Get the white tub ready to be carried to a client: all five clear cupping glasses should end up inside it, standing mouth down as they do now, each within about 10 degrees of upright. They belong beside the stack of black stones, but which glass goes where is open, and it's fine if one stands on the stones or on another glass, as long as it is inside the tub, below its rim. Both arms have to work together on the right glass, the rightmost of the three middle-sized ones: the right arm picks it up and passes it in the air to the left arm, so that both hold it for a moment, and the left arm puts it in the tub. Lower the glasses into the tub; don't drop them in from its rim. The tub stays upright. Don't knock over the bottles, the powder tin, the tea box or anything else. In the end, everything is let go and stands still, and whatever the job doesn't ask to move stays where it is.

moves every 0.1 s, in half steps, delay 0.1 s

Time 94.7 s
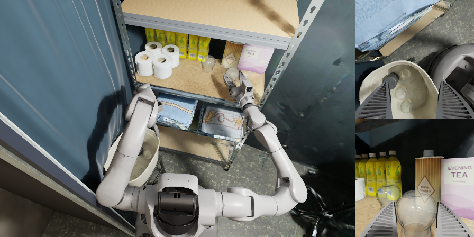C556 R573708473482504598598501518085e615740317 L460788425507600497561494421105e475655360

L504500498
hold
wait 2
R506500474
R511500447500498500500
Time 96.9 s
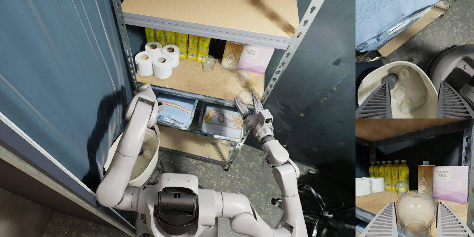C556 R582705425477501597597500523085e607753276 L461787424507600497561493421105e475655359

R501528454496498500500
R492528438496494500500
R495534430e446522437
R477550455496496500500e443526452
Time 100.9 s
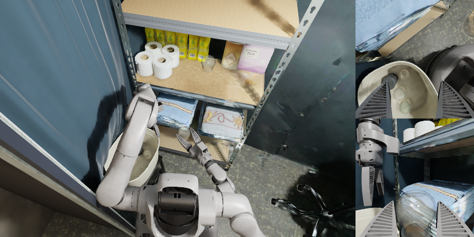C556 R505779419445503584584501555085e573771264 L461787424507600497561493421105e475655359

R448542505500494500500
R442552508500492500500
R462530507
R458528507
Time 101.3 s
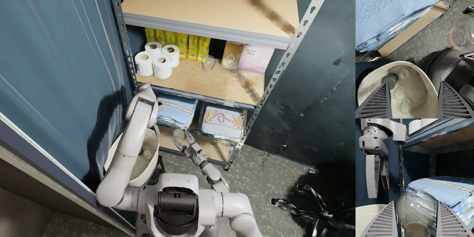C556 R497787421442503582582501558085e569773268 L461787424507600497561493421105e475655359

R442538506502494500500
R436546506500492500500
R460526507
R454520505
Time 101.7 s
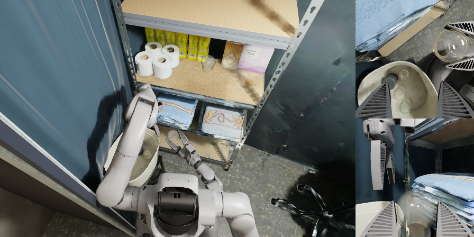C556 R488794422440503580580501560085e565776273 L461787424507600497561493421105e475655359

R436526506500496500500
R424530507e472510534
R452516507e486506525
R452508507
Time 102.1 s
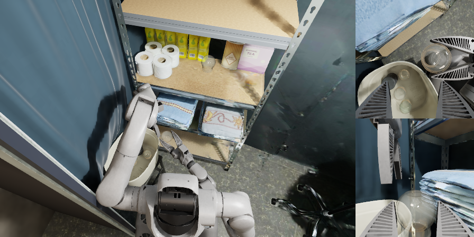C556 R477799424439503579579502561085e560777278 L461787424507600497561493421105e475655359

R434510508502498498500
R428510507
R439500510
R442494506
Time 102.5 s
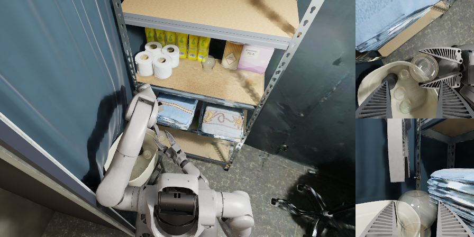C556 R466800426438503579579500562085e554778282 L461787424507600497561493421105e475655359

R452480503
R462468501
R478456497
R486454495
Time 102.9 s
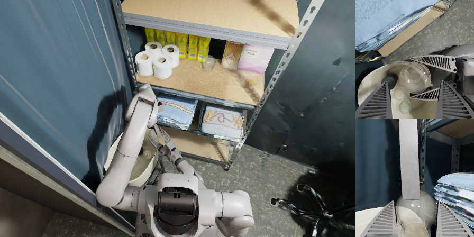C556 R459795427438503579579500562085e550778284 L461787424507600497561493421105e475655359

R494454494e516500499
R496458494e516500499
R493476492
R494496494
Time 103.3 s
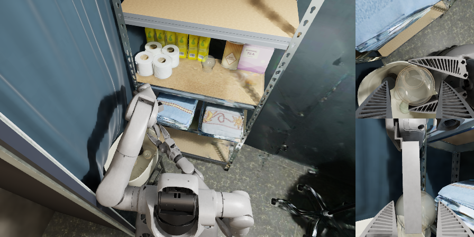C556 R459785427438502579579500562085e552778283 L461787424507600497561493421105e475655359

R496508494
R494508494
R494506494
R494506494
R496506494
R498504496
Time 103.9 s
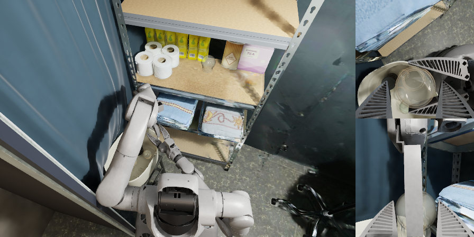C556 R458785427438503579579500562085e552778283 L461787424507600497561493421105e475655359

R498502498
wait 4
L500500500500500500495
R500498498 L500500500500500500495
L500500500500500500492
R498496498 L500500500500500500492
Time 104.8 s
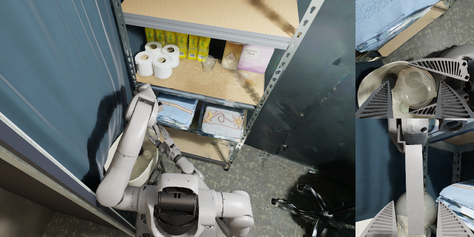C556 R458785427438503578578500562085e552778283 L461787424507600497561493421098e475655359

L500500500500500500492
R500496498 L500500500500500500492
L500500500500500500492
L498500502500500502492
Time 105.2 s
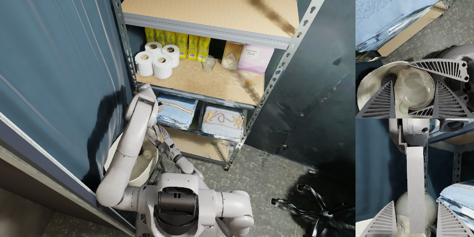C556 R458785426438503578578500562085e552778283 L461787424507600497561493421086e475655359

L498500502500500502492
L498500502500500500495
L498500504502500500495
L498500504502500500506
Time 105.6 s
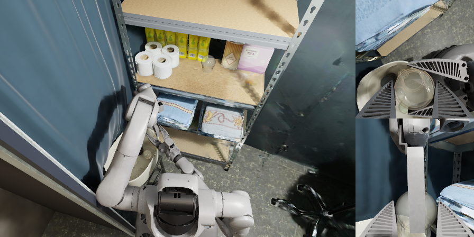C556 R458785426438504578578500562085e552778283 L461788424507600496562493422085e475655360

L498500504
R500496500 L498500504
L498500504
L498500504
L498498504
L498498504
L498500504
R500498502500500500532 L498500504
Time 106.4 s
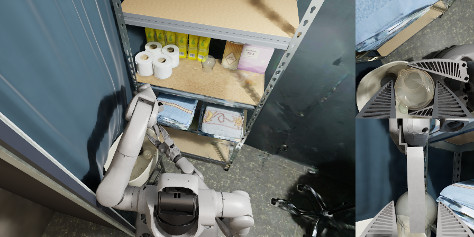C556 R458785426438504578578500562085e552778283 L461788424507600496562493422085e475655359

R500498502500500500532 L498500504
R500510500498500498520
R500510500
R500510500
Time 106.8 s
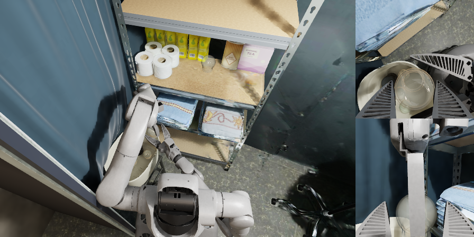C556 R458784426438503578578500562115e552778283 L461788424507600497561493421085e475655359

R500506500
hold
R515500481
R532494462
